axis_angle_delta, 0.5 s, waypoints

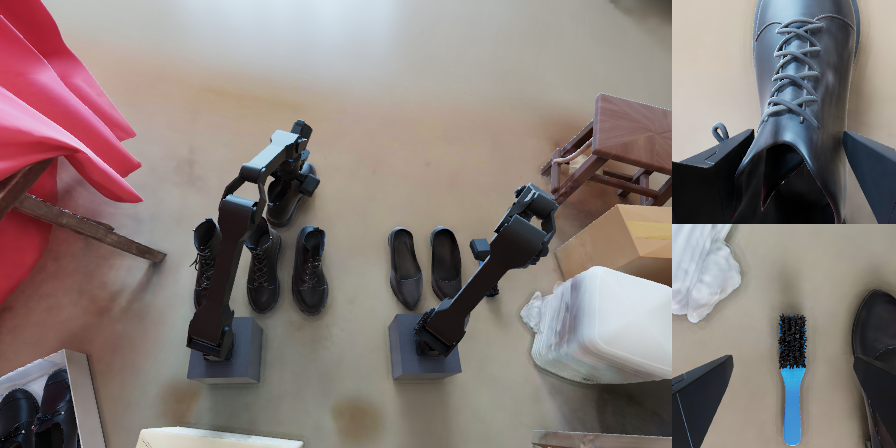R 204 -491 126, -37 -6 -93, -2 100 -6, 86. L 499 113 106, 17 15 -97, -47 -86 -22, 58. Camera -154 -18 1085, 46 -2 -89, -2 -100 1

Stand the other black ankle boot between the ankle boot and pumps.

right position: 0.0 0.0 0.0; rotation: 0.17 -0.54 -0.82 0.1; gripper: 8.6
left position: 1.0 0.6 4.0; rotation: 0.14 0.15 -0.98 31.5; gripper: 1.8
